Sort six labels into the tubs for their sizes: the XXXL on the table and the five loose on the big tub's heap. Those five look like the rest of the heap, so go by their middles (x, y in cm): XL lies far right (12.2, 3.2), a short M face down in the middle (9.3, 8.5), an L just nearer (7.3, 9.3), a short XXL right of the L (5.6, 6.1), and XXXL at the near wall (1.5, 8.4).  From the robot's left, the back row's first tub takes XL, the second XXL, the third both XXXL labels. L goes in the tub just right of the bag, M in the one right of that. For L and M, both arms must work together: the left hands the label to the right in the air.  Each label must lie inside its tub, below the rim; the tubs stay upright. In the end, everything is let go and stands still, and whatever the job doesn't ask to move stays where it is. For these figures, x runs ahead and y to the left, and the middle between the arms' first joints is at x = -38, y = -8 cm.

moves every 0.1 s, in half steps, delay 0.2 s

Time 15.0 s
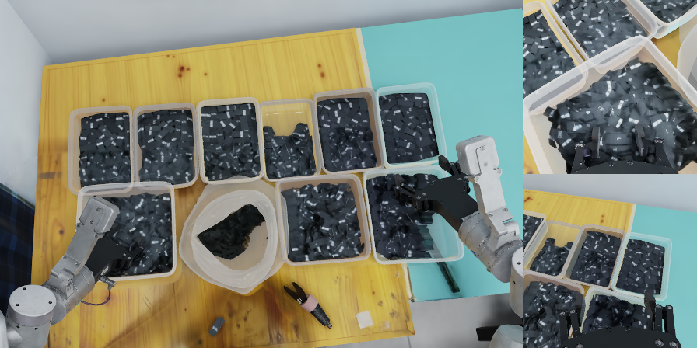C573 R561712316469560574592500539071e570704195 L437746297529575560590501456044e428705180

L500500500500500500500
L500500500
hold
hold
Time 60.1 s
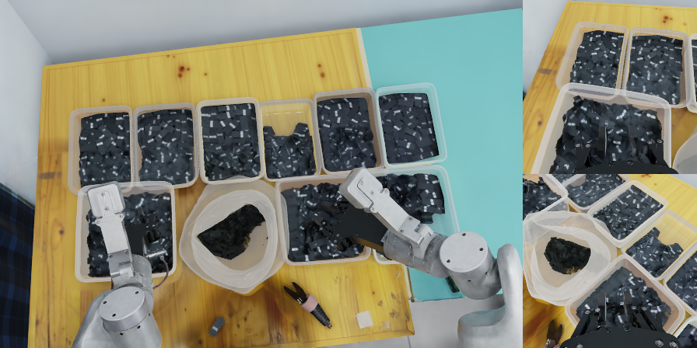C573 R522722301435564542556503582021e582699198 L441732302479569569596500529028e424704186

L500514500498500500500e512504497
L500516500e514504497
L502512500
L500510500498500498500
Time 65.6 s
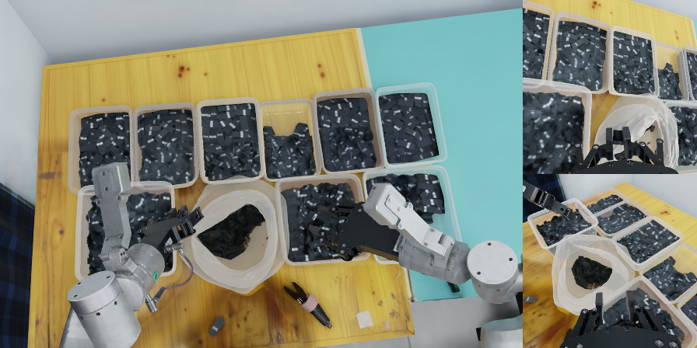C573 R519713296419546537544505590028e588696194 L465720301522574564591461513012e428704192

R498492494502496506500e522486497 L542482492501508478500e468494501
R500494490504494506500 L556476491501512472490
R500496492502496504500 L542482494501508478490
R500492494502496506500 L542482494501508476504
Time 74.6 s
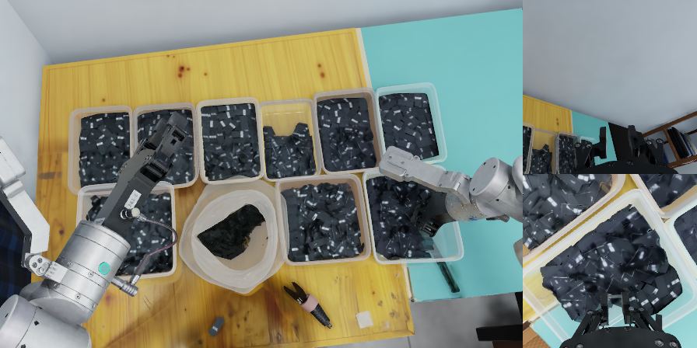C573 R568745305481598510546500589016e609666225 L471645311539516591557419490027e424699209

R500514496498500500514 L470448511508488502500e483478531
R498508496498500500510 L463442514510484504500e482474537
R498504496500500500508e504488504 L470452511508488506500
R498492498e508482504 L471452513508488504500
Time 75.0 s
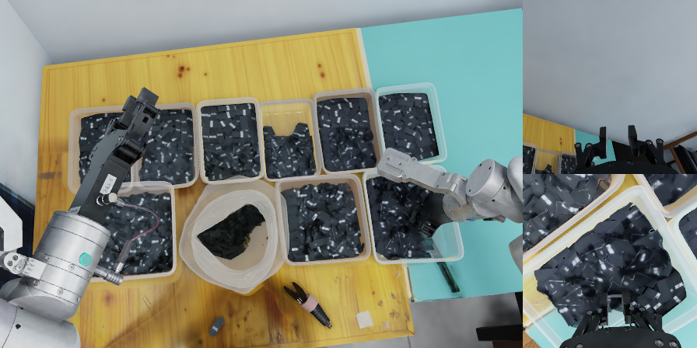C573 R568748306481598510546500589021e608667226 L464635313529511595560421491027e422695215

R504478500 L465444516510484506500
R502480500 L470450511508488504500
R487456487507500514500 L469446513508488504500
R475428475513500527500 L457434518510482506500
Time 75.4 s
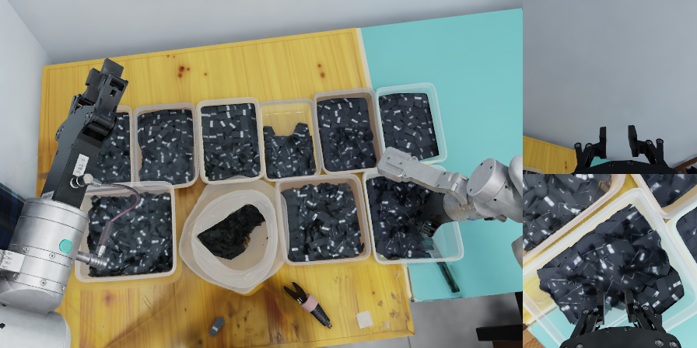C573 R568746306481598510545499589025e610664225 L457625316520506598564424492027e421690222

R478426467515496527505 L451424518512480505500
R474440457511494524505 L455422518514480505500
R458466454509486516500 L472452511508488504500
R450488454506480508500 L494484502
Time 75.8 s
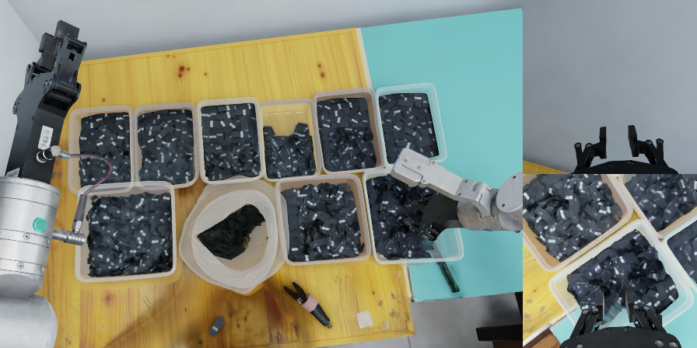C573 R561732302463591519544499590027e616658217 L448612320507500600568427495027e420684228

R450496460502482504500
R448498464504480502500
R440502465506476502500
R434506459504474502500
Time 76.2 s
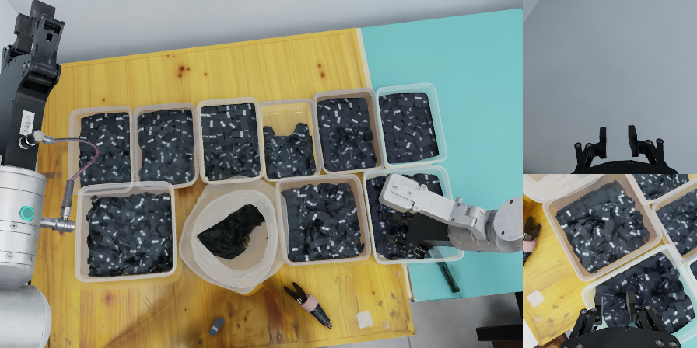C573 R552728295456588519533497594029e618654213 L446608320504497600569428495027e419682231

R430504461504474502500
R428502463504474502500
R428500463504474502500
R428500463504474502500
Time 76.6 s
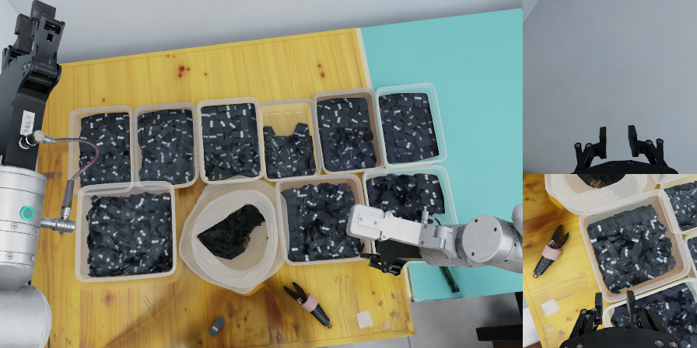C573 R540728288453587514516493598029e617656214 L446608320504497600569428495027e419682231

R428500463504474502500
R428500463504474502500
R428500463506474502500
R428500461506474502500
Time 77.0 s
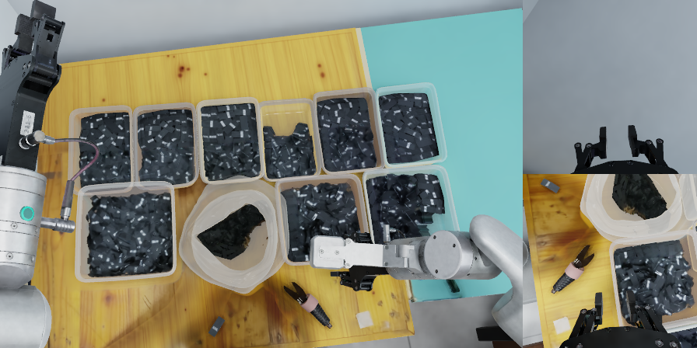C573 R527729281451587508498490599029e614662217 L446608320504497600569428495027e419682231

R430500461504474502500
R430498463504474502500
R428498463506474502500
R428498461506474502500
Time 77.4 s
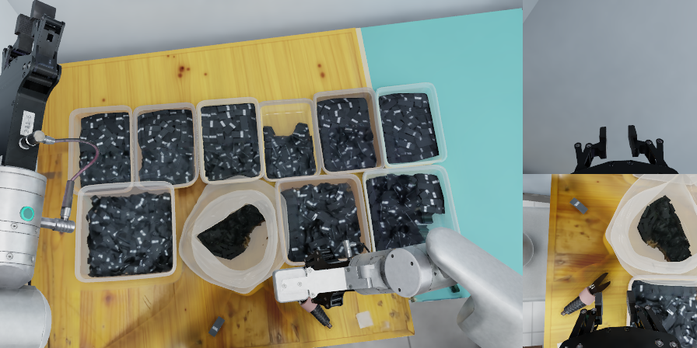C573 R514730274450587503481486597029e609668222 L446608320504497600569428495027e419682231

R428500461504472502500
R428500463504472502500
R432500465504474502500
R434508465504472498500
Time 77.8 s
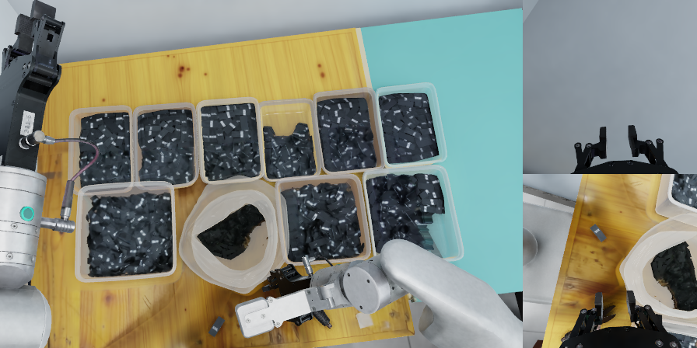C573 R500730266450586497463482591029e603673228 L446608320504497600569428495027e419682231

R434516467506468494500
R453508478504478496500e464494548
R463514484504478492500e462484554
R470530491507472486500
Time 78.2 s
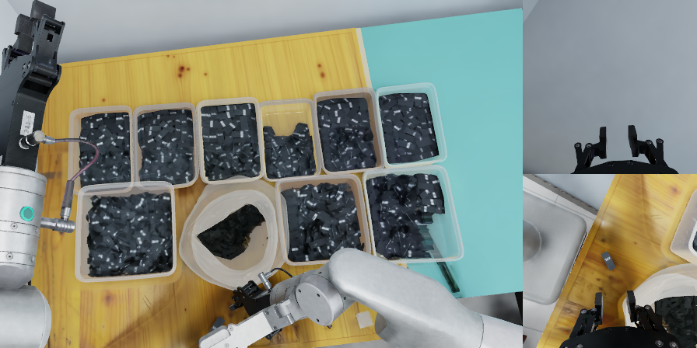C573 R488732260453588490446480582029e593677236 L446608320504497600569428495027e419682231

R474518493506478492500
R476516491504482492500e462482544
R478524491503480488500e458474550
R476522493505478488500
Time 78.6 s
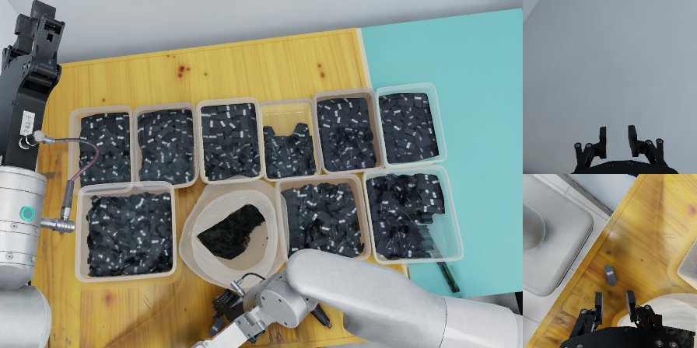C573 R483736257461591486433482572029e586676244 L446608320504497600569428495027e419682231

R484510497504488494500
R488510497502490494500
R490514494502490494500e473472531
R488512493502488494500e474466535
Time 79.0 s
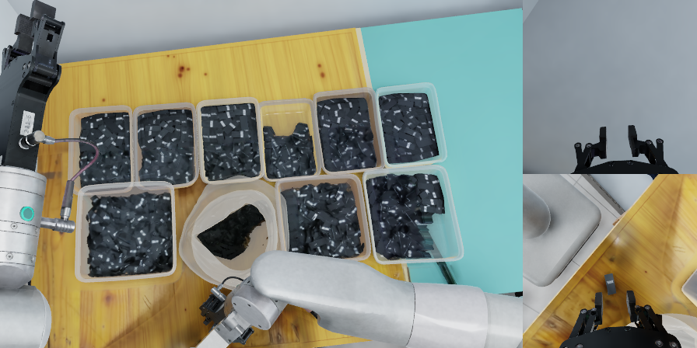C573 R479740256469594485424485563029e579672251 L446608320504497600569428495027e419682231

R494510502504490494500
R492508500502492496500
R492510494500492494500e477478521
R492510494502492494500e473472525
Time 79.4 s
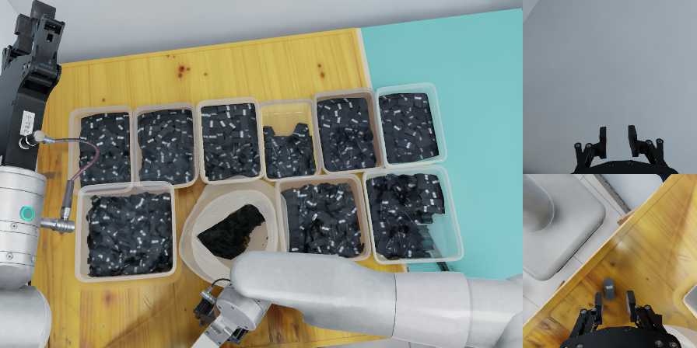C573 R477742256473595484420487558029e574668256 L446608320504497600569428495027e419682231

R494506502504492496500
R498504500
hold
hold
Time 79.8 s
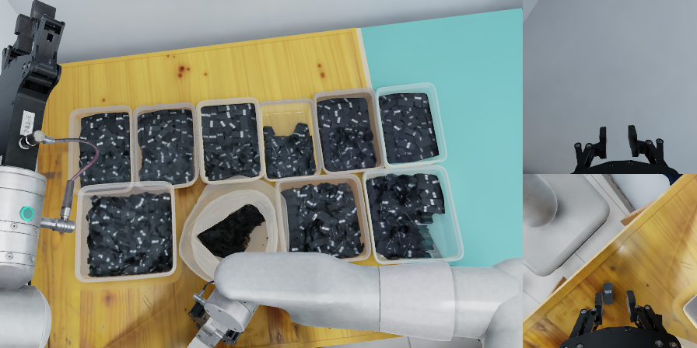C573 R476743255476596484416489554029e570665259 L446608320504497600569428495027e419682231

hold
R502506498498500498500
R502512498
R502514498498500496500
R502516498496500494500e485484513
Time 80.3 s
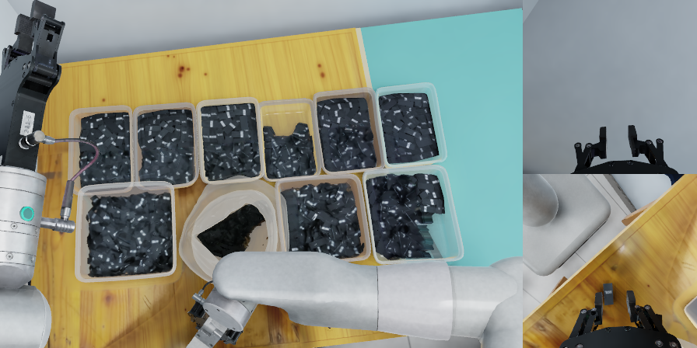C573 R476744255477596483416489554029e569665259 L446608320504497600569428495027e419682231

R500514498e485478515
R502512506500500496500
R502512502
R500508500
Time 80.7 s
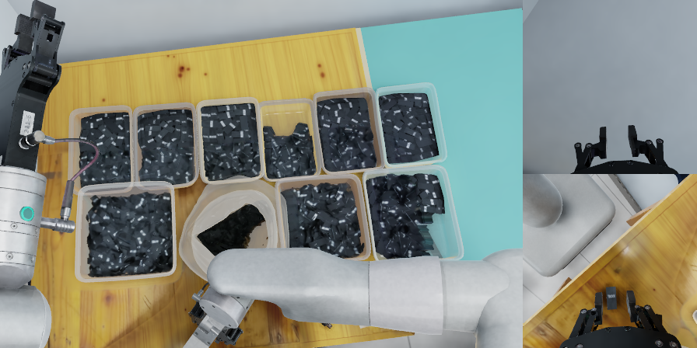C573 R476747255480596481416493554029e567663261 L446608320504497600569428495027e419682231

R502510498498500496500e488488509
R502514498e484484511
R500512504500500496500
R502512502498500496500
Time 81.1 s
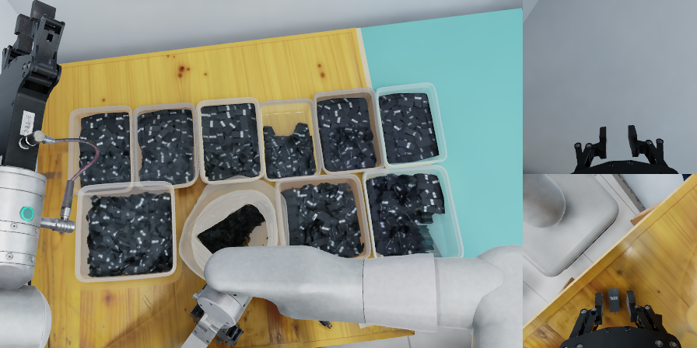C573 R476749254482596480416496554029e565662262 L446608320504497600569428495027e419682231

R502514498498500496500
R502514498498500496500
R502514496498500494500e482492507
R502510498e484488509
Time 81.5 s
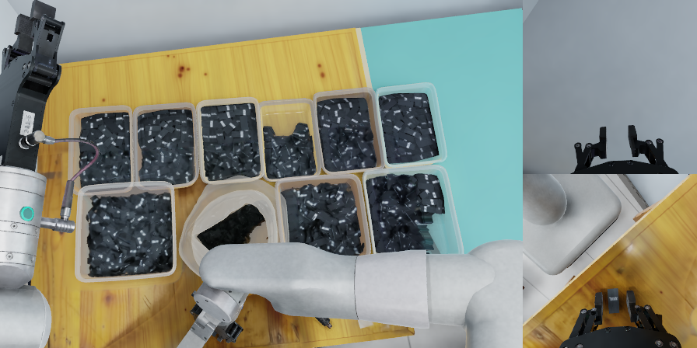C573 R477751255484597479416498555029e563661263 L446608320504497600569428495027e419682231

R500506502
R500506502
R500508500
R500510498
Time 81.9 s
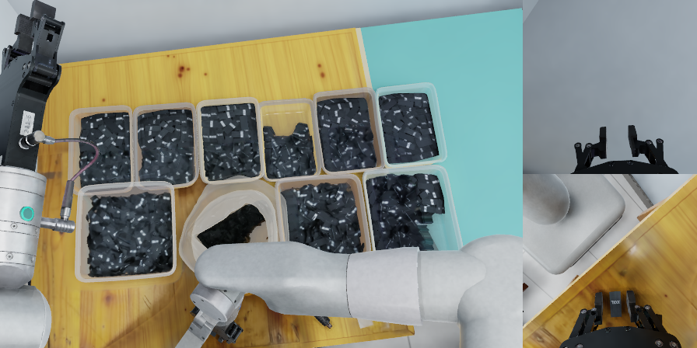C573 R477753255486597479416500555029e561660263 L446608320504497600569428495027e419682231

R500510498
R500510498e494492504
R500500500
R500500500
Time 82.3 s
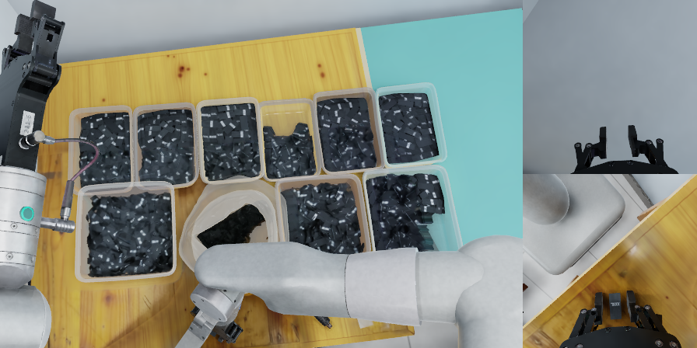C573 R477754255486597478416500555029e560661263 L446608320504497600569428495027e419682231

hold
hold
R502502500498502500490
R502504498498502500490
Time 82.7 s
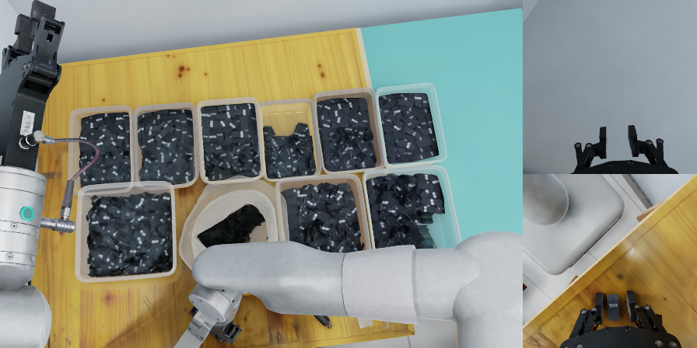C573 R476754255486597479416500554029e560659264 L446608320504497600569428495027e419682231

R500506498500500500481
R500506498500500502486
R500504500500500502492
hold
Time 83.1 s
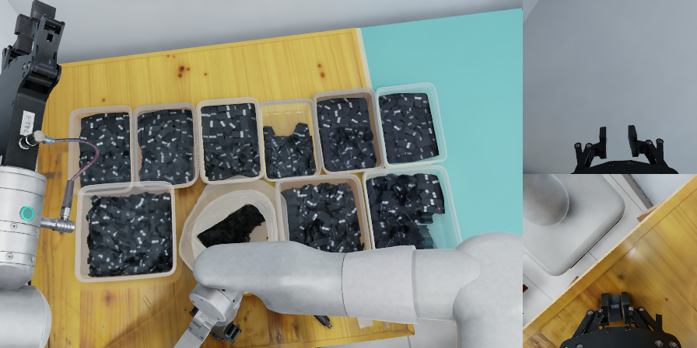C573 R476755255486597478416500555013e560660264 L446608320504497600569428495027e419682231

hold
hold
R500502500500500500504
hold
R498458498501510512500
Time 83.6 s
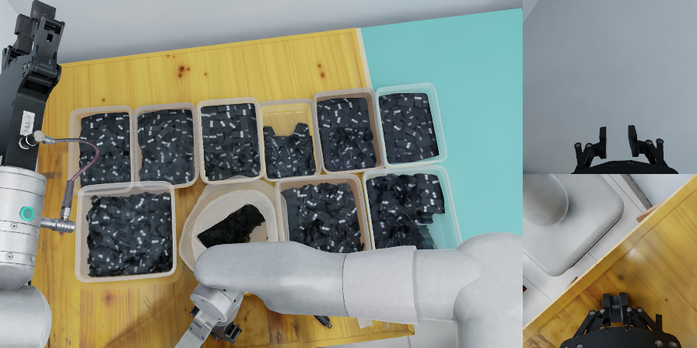C573 R476755255485596478416500555012e561660264 L446608320504497600569428495027e419682231

R496412498503522526500
R498386504503528532500
R500386504503528532500
R501402520501528528500
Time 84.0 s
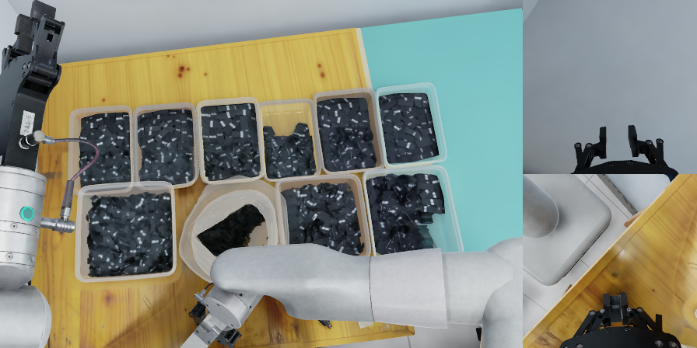C573 R475744254473594481423490562012e569658262 L446608320504497600569428495027e419682231

R504420534499530524500e570508461
R505454556497530518500e549518466
R503480566493530514500
R503492562494524508500
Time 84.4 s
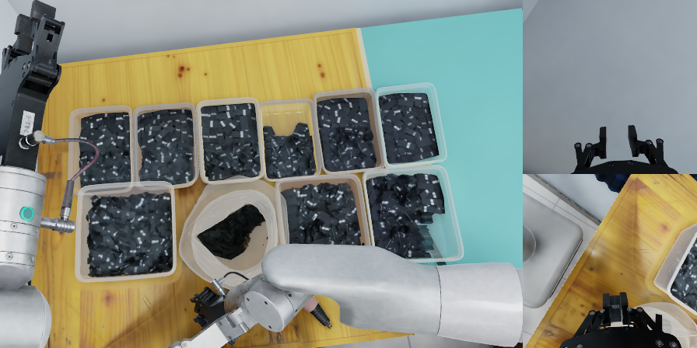C573 R475726259453587489440477576012e585656257 L446608320504497600569428495027e419682231

R503496564494522506500
R503498568492524508500
R504500578492526508500
R504502548494516504500
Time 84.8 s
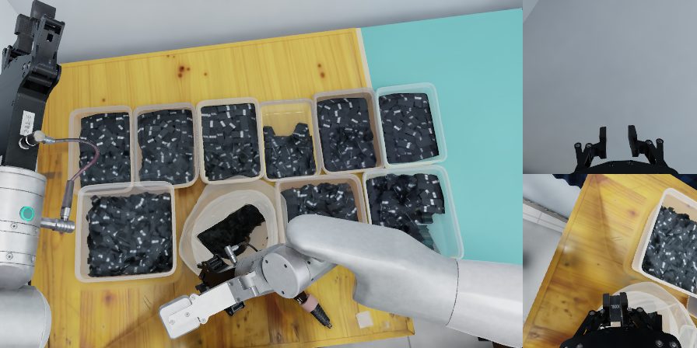C573 R475724271446584494455477587012e588658254 L446608320504497600569428495027e419682231

R500502548496516504500
R499500560492520506500
R501500576492526506500
R500500548496516504500e492520494
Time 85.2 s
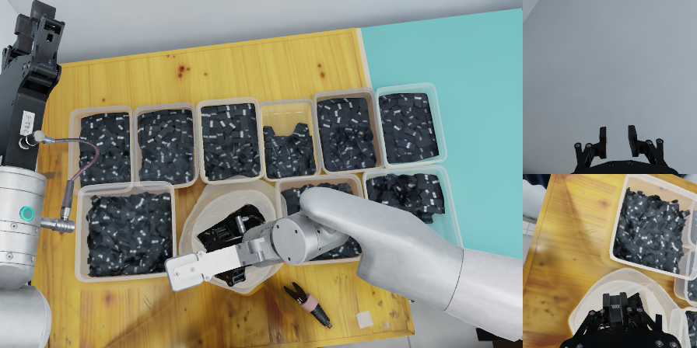C573 R476724283442581498469480593012e588660253 L446608320504497600569428495027e419682231

R500500544496516504500e490522494
R499502558492520508500
R501502576490526508500
R500502546494516504500
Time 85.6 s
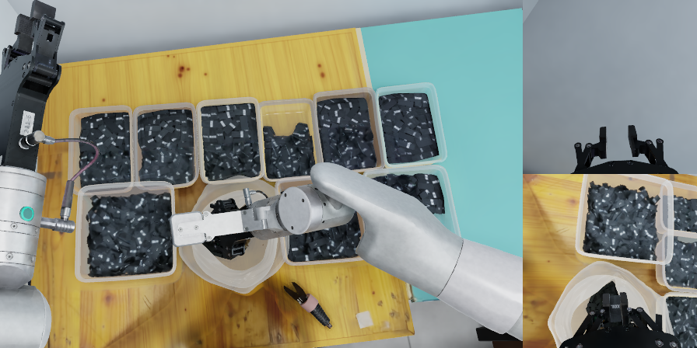C573 R476724295439579503482483597012e586663253 L446608320504497600569428495027e419682231

R500500546494516504500
R501500562492520506500
R504500578492526506500
R498500546496516504500
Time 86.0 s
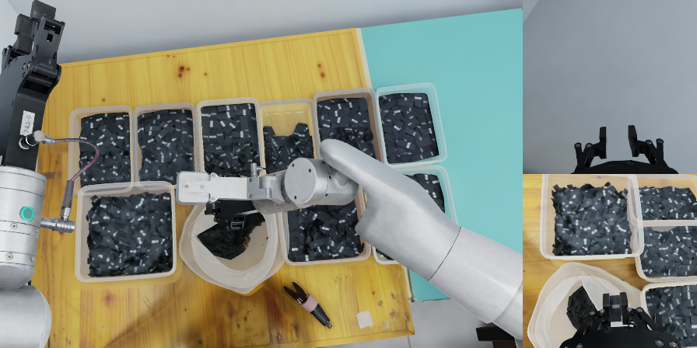C573 R476724306437577507496487599012e583665254 L446608320504497600569428495027e419682231

R498502544496516504500e478516501
R501506560492520506500
R501508572492524506500
R499520568492524502500
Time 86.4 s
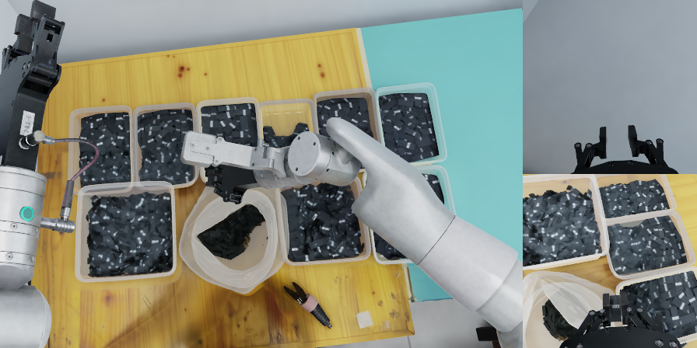C573 R477725318436576513510491599012e578667255 L446608320504497600569428495027e419682231

R499530564492522500500
R499534556492520500500
R498542550494518496500
R496550546496516494500
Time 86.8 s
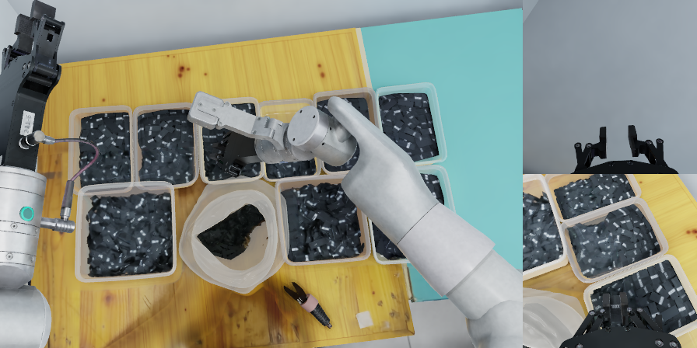C573 R478730331438576519526497596012e570669257 L446608320504497600569428495027e419682231

R496556542496514492500
R497540526496510494500
R494526510
R498524504
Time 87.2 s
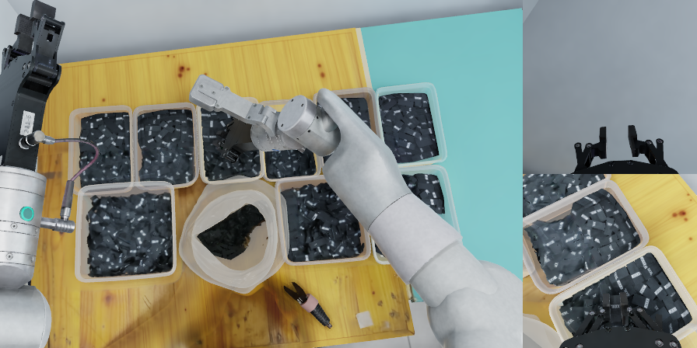C573 R478740340444579523537500593012e559669259 L446608320504497600569428495027e419682231

R500518502500500500514
R500510500500500500513
R500502500500500500510
hold
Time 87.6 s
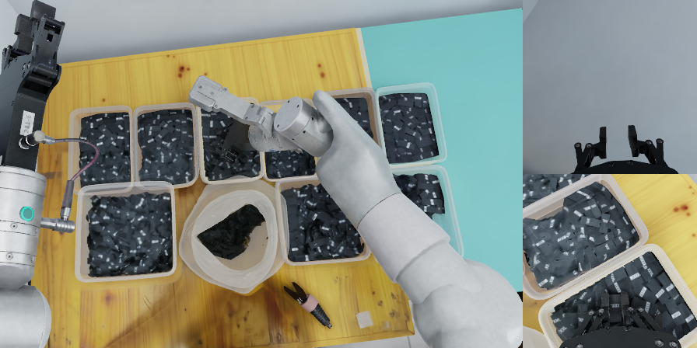C573 R477744341444580523538500593018e556670260 L446608320504497600569428495027e419682231

hold
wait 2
R500488500
R500476500
R487438485496510510500
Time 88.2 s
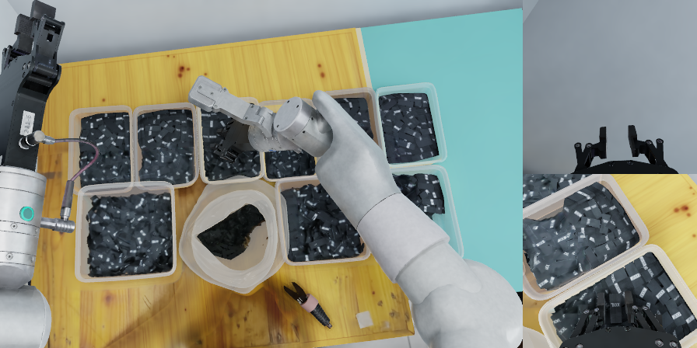C573 R477744341444580523538500593024e556670259 L446608320504497600569428495027e419682231

R476406467491520522500
R470412451485520523500e541542466
R468432445483522519500e514550463
R453462440479522515500
